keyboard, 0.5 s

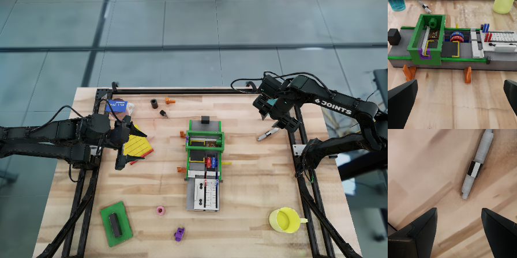R 300 806 401, -7 100 1, 75 6 -66, 41. L -188 741 271, 84 54 1, 1 0 -100, 80. Camera 937, -1 91 42, 100 1 0

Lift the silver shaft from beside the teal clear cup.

R> d47 f11 s26 k1 e13 l3 x1
